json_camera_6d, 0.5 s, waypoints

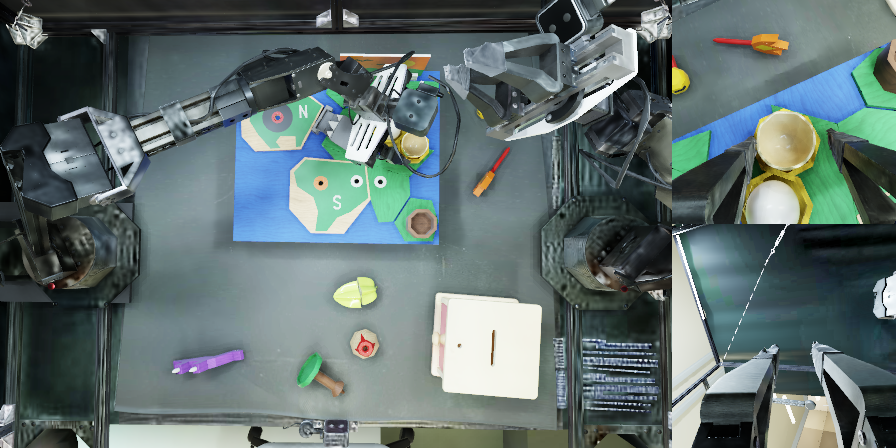R 111 -135 395, -93 -20 -31, -35 19 92, 22. L 118 -129 733, 65 33 68, -40 91 -6, 49. Camera 861, -2 -5 -100
{"right": {"position": [0.111, -0.135, 0.395], "rotation": [0.126, -0.960, 0.249, -0.349, 0.192, 0.917], "gripper": 0.022}, "left": {"position": [0.118, -0.129, 0.733], "rotation": [0.645, 0.232, -0.728, -0.400, 0.915, -0.062], "gripper": 0.049}}

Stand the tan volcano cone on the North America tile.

{"right": {"position": [0.111, -0.135, 0.395], "rotation": [0.126, -0.960, 0.249, -0.349, 0.192, 0.917], "gripper": 0.021}, "left": {"position": [0.105, -0.142, 0.699], "rotation": [0.633, 0.226, -0.741, -0.384, 0.922, -0.047], "gripper": 0.049}}
